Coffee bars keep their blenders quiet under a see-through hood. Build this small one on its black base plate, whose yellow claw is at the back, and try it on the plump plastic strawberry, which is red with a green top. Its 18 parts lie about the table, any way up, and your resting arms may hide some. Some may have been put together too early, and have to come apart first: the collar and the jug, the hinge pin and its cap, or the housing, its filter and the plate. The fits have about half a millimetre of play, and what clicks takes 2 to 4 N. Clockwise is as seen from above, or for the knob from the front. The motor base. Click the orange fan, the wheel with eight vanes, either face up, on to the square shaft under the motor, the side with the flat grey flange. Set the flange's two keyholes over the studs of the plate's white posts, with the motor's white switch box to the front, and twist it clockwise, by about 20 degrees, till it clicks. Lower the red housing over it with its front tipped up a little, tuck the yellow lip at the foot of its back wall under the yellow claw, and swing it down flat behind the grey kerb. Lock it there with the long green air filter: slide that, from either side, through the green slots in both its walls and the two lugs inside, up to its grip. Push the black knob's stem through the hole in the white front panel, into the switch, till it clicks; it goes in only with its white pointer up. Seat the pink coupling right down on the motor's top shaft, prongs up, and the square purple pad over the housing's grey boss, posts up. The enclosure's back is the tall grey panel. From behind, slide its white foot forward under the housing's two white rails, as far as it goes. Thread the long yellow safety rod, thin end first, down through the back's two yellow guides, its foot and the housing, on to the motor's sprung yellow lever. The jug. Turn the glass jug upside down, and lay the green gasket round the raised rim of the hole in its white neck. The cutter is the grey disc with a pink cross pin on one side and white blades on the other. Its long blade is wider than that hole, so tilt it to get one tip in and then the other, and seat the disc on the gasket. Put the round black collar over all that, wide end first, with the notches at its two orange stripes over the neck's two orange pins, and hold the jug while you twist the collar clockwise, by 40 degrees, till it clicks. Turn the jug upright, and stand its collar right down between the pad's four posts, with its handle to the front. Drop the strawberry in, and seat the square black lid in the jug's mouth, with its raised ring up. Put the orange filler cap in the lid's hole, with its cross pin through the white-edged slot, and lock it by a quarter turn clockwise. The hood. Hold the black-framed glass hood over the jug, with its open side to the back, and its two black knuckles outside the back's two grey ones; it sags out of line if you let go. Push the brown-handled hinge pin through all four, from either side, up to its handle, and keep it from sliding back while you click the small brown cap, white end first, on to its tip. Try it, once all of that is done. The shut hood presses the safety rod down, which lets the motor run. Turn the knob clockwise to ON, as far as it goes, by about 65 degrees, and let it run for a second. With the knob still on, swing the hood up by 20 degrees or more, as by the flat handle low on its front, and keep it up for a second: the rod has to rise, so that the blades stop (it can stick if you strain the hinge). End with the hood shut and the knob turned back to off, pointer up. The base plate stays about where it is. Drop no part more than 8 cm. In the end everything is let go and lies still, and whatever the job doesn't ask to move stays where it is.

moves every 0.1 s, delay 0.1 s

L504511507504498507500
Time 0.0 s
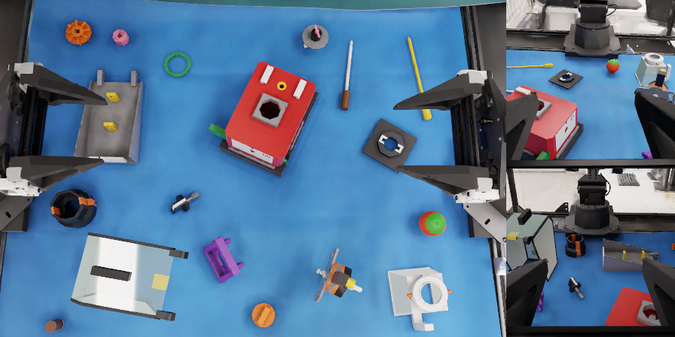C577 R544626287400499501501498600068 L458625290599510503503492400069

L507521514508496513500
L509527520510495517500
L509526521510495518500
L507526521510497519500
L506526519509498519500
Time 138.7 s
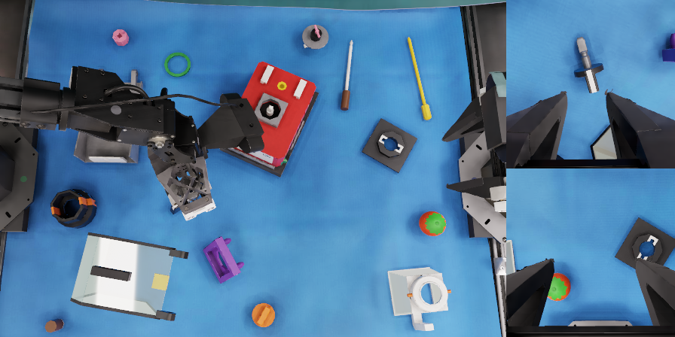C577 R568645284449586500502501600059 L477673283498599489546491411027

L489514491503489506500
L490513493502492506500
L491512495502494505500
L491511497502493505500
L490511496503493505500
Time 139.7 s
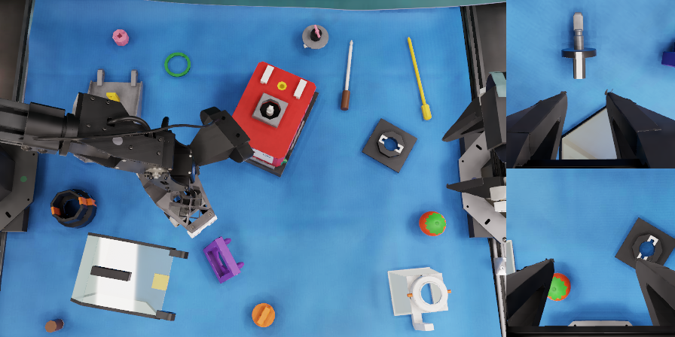C577 R568645284449586500502501600059 L473677277492599491565499424027

L496506502
L496506502
L496506502
L496504502
L497503502
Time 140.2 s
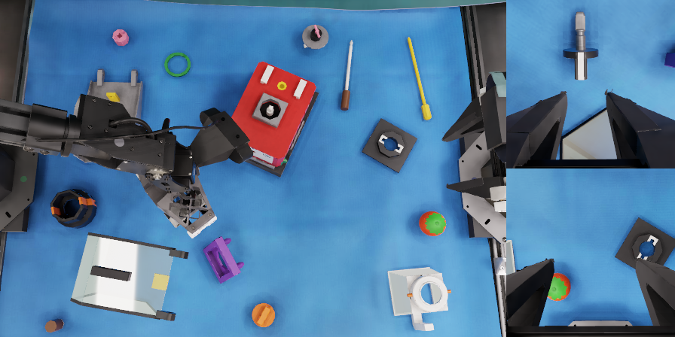C577 R568645284449586500502501600059 L473678277491599492565500424027

L498502501
hold
hold
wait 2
L499511500
L497520500
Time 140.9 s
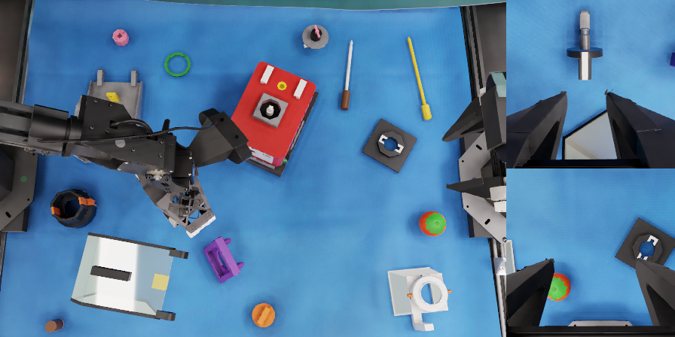C577 R568645284449586500502501600059 L472679277490599492565501424027

L497523499
L499514499
L500511498
L500512498
L500512498
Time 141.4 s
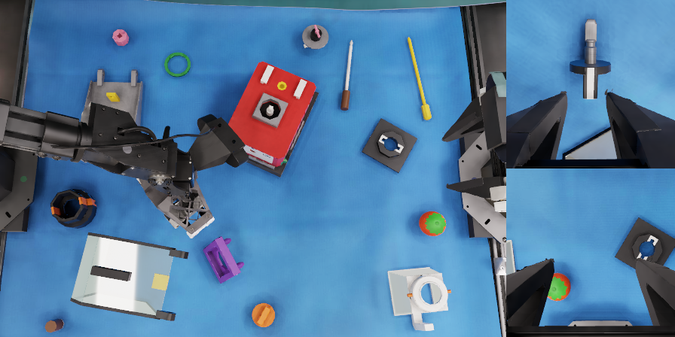C577 R568645284449586500502501600059 L471687278489599492566501425027

L499510498
L500506497
L500506497
L500507497
L499508497
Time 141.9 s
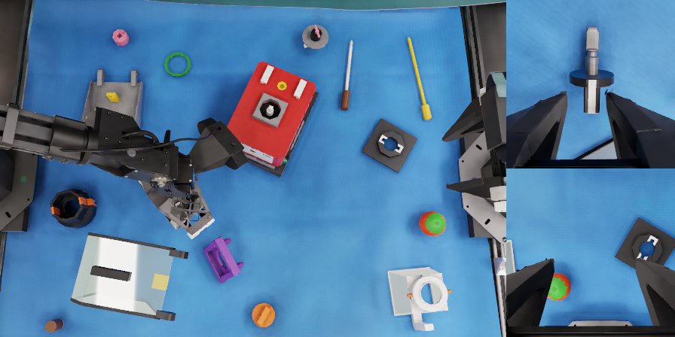C577 R568645284449586500502501600059 L471691278489599492566501425027

L500507497
L500504497
L501502497
L501501497
L500500498
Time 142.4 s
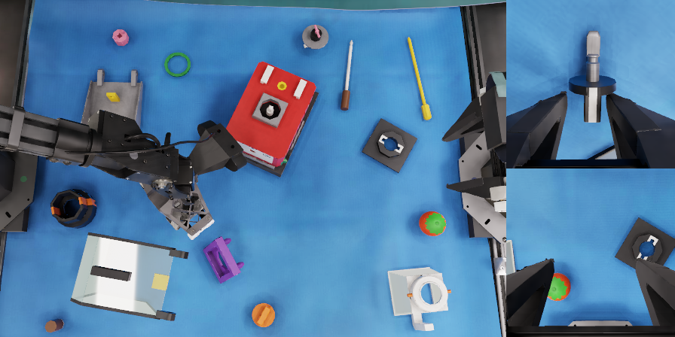C577 R568645284449586500502501600059 L470693277489599492566501425027

L501500498
L500500498
L500500498
hold
hold
hold
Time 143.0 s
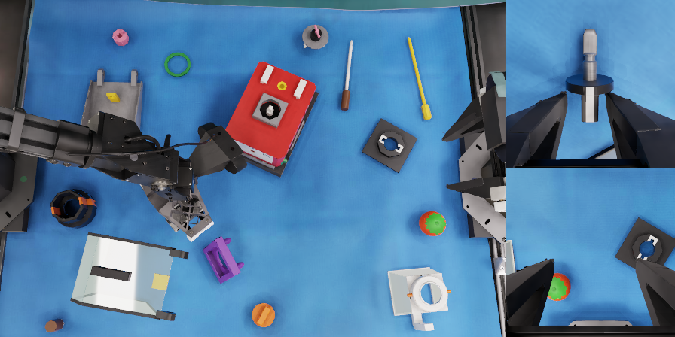C577 R568645284449586500502501600059 L470693277489599492565501424027

hold
L501499500501501500473
L501499500501501500473
L500499500500500500486
L501499500500500500490
L501500500500500500490
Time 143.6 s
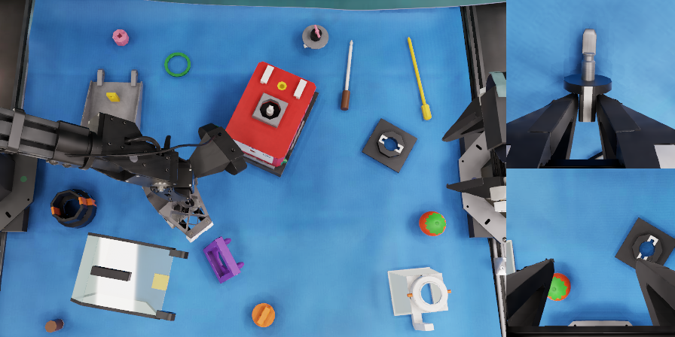C577 R568645284449586500502501600059 L470693277489599493565501424011

L501500500500500500490
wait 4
L507487503503496499490
L514475505505493498490
L524476508509488496490
L531482510511485494490
L534489510512483492490
L532494510511484492490
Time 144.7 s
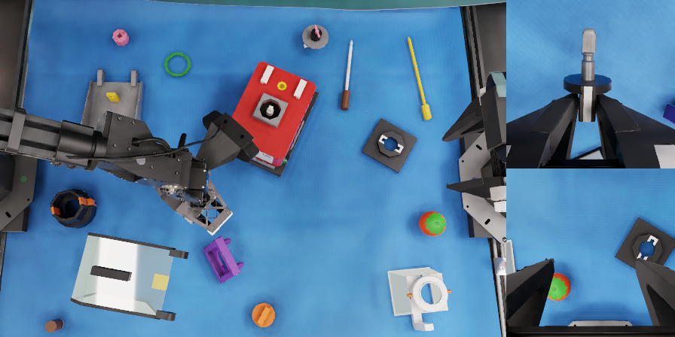C577 R568645284449586500502501600059 L479686280494600502577506437011

L522497507507490495490
L520496506506491495490
L519496505506491494490
L519495505506491494490
L515496504505493495490
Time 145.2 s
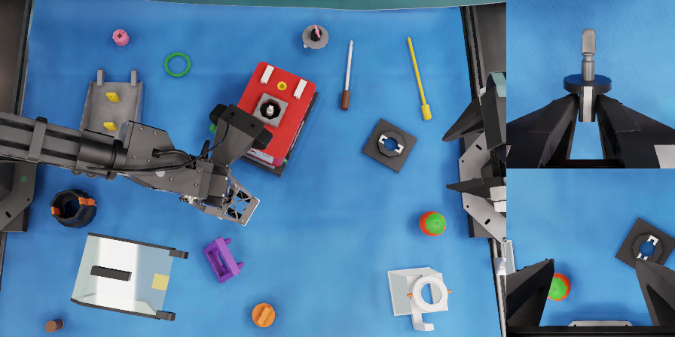C577 R568645284449586500502501600059 L488684282501599513588505453011

L513496503504495496490
L512497502503496496490
L511497502503496496490
L510497503503495496490
L510496502503496496490
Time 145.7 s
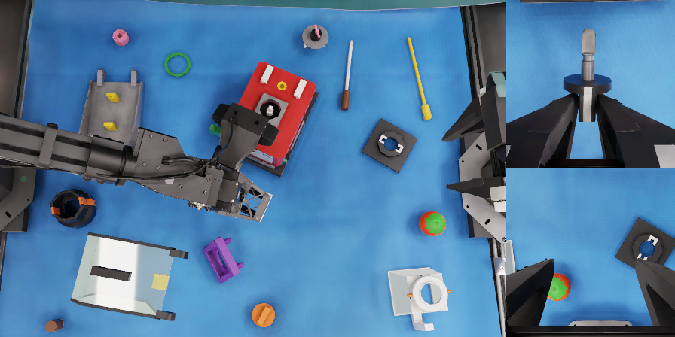C577 R568645284449586500502501600059 L493684284505598518592502461011

L510496502503496497490
L508497501502497498490
L505498501
L503498501
L501498500
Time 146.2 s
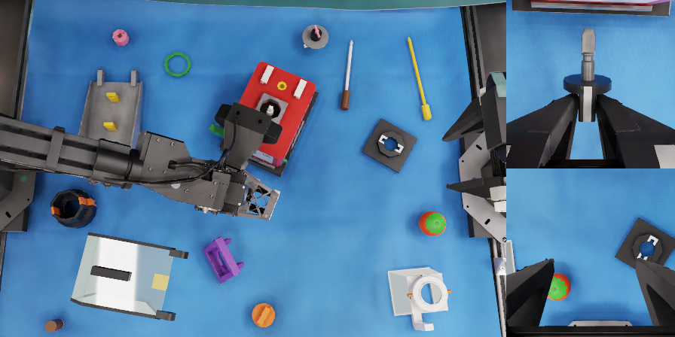C577 R568645284449586500502501600059 L496683284507598521594500465011

L502498500
L502498501
L501498501
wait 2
L502499503
L503499505499501499490
L503500507
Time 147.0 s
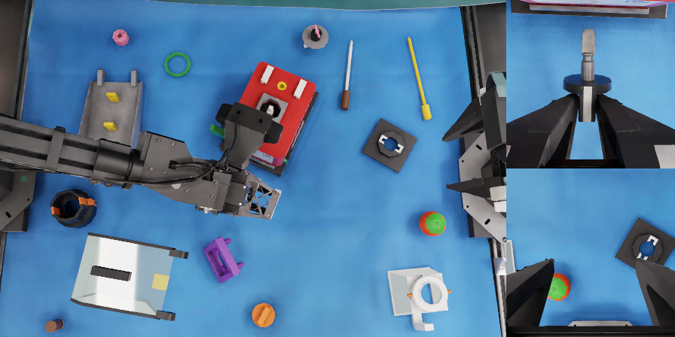C577 R568645284449586500502501600059 L496683284508597521594500465011

L502501508
L501501507
L501500506
L501500504
L501500504
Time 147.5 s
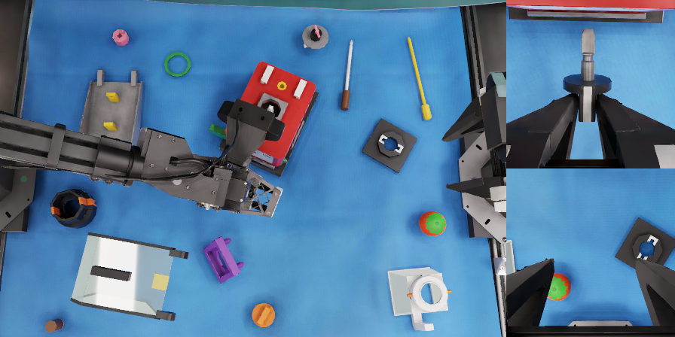C577 R568645284449586500502501600059 L497682285509597521593499464011

L500500504
L500500502
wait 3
L500500502
L501500504
L501500504
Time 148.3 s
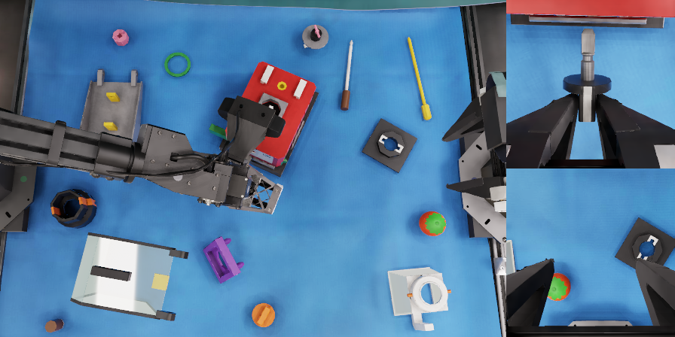C577 R568645284449586500502501600059 L497682286509597521593499464011

L502500504
L502501502
hold
hold
hold
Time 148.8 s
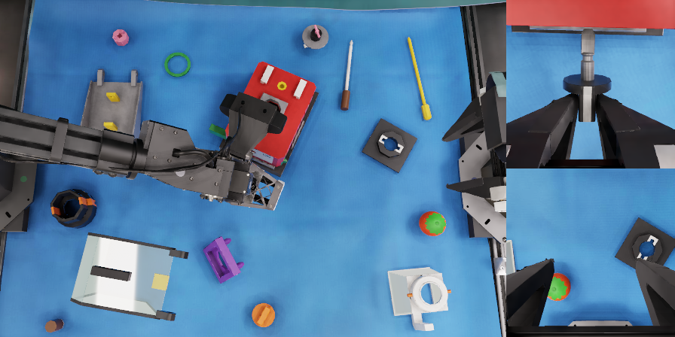C577 R568645284449586500502501600059 L498683288509597521593499464011

L500500502
L501500503
L501500504
L502500504
L502499505
L503500506
L502500505
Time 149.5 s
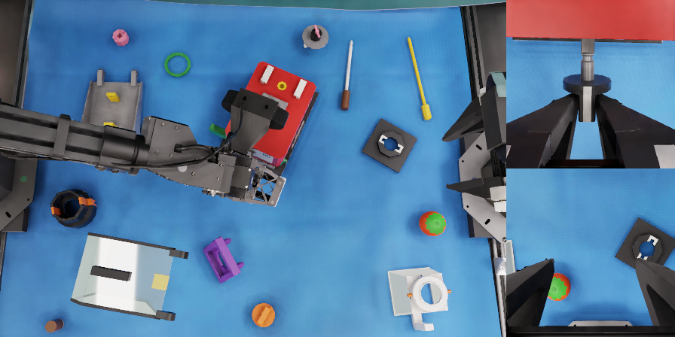C577 R568645284449586500502501600059 L499683289509598520593499464011

L502500507
L503500506
L502500505
L503499506
L503500506
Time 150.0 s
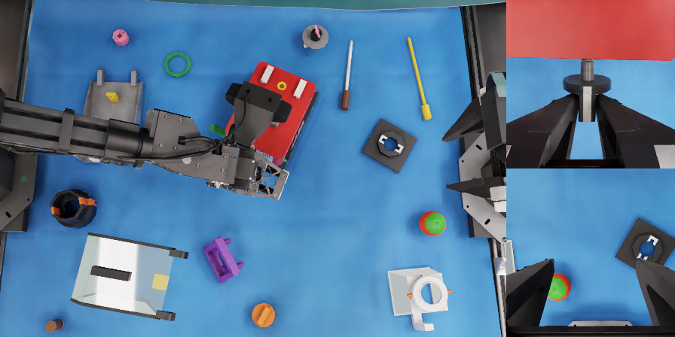C577 R568645284449586500502501600059 L500683292509597520593499464011

L502499506
L502500507
L502500507
L502499506
L503500506
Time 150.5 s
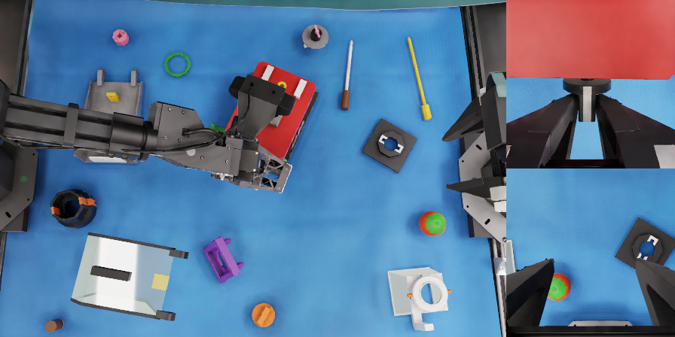C577 R568645284449586500502501600059 L501683294509598520593499464011

L503500508
L503500507
L502499507
L500499504
L500499504
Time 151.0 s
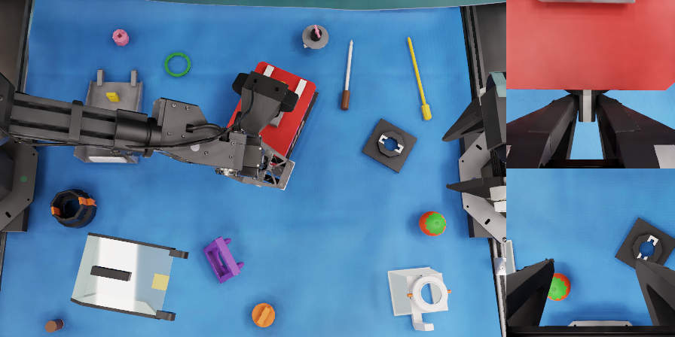C577 R568645284449586500502501600059 L502683295508598520593499464011

L500499504
L500499504
L500500504
L500500503
L500499503
L500499503
L500500503
L500500503
L500500503
L500500503
L500499502
hold
L500500502500499500514
L500500502500499500506
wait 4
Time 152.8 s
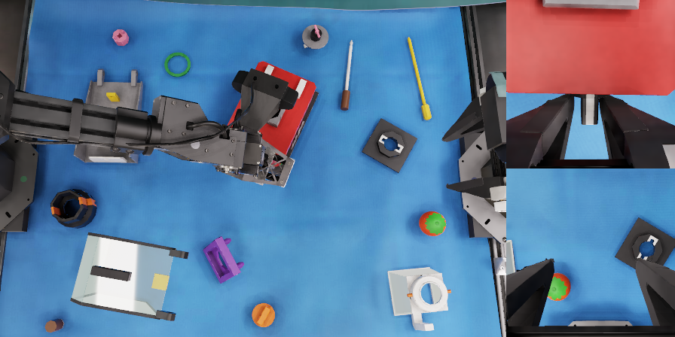C577 R568645284449586500502501600059 L502683296508598520593500465017

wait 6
L498480495
L496461491
L492455501499494499527
L489459511498488498527
L486473520496484498516
L485481526496482498500
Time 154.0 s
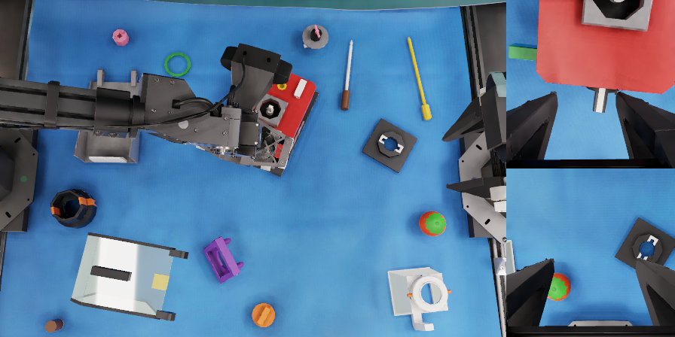C577 R568645284449586500502501600059 L499671301506598521597499476042

L489489515497488498500
L487492514496487499500
L484493515496485499500
L486494509496489500500
L484494513496488499500
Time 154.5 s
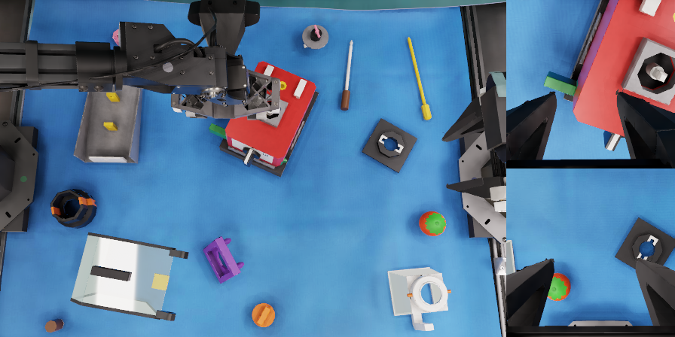C577 R568645284449586500502501600059 L494666315504598519600496502043

L481493515496485499500
L485495508497489500500
L483495512496487500500
L480495513496485499500
L484496507497489499500
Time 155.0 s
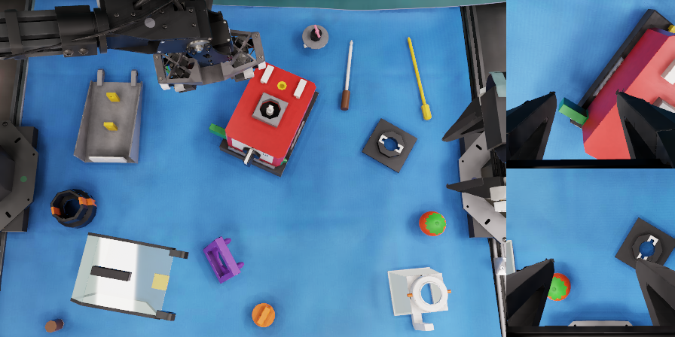C577 R568645284449586500502501600059 L488663326502599516597494525043

L482495509496488500500
L479495511495485500500
L474494516495481499500
L472494519495480499500
L472494516495480499500
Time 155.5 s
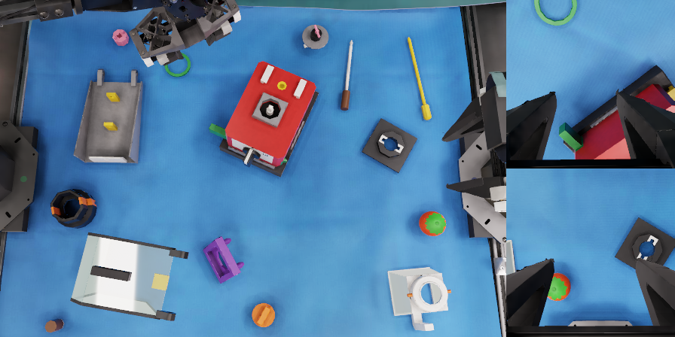C577 R568645284449586500502501600059 L479661337500599513586493551043

L472494513495480499500
L472496511495480499500
L472497511495480498500
L472502510495480498500
L471508509495480499500
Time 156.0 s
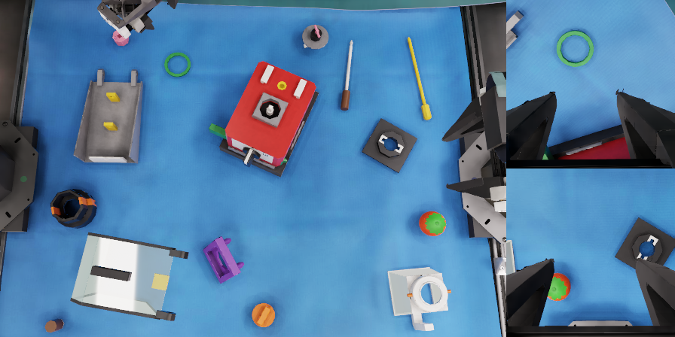C577 R568645284449586500502501600059 L465658349500600508562494578043

L473517507495481499500
L475523507495481498500
L484520500496488499500
L486523498496489499500
L485528497496488499500
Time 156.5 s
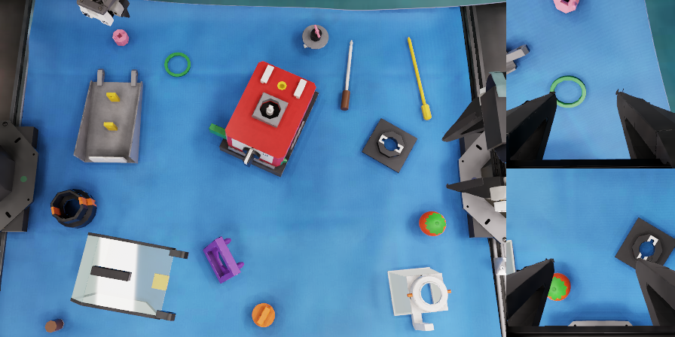C577 R568645284449586500502501600059 L453664357500600505535495593043

L485528497496488499500
L485527497496490499500
L488525493496492500500
L491523492496493500500
L494520490496494501500
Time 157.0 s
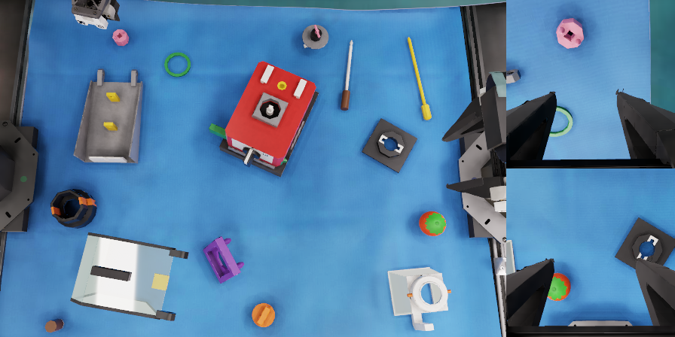C577 R568645284449586500502501600059 L445672361502600504517496598043

L496517490496497501500
L498515489496498501500
L498514489496498500500
L498514489496498500500
L498513489496498500500
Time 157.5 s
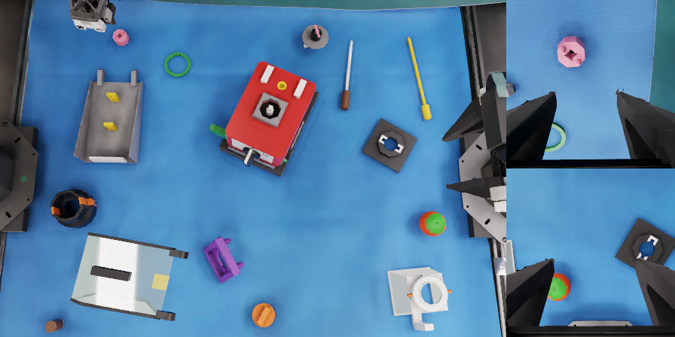C577 R568645284449586500502501600059 L442676362503600503510496599043

L498513489496498501500
L499512488496498501500
L501510488497499501500
L503509487497501501500
L504508487496502501500
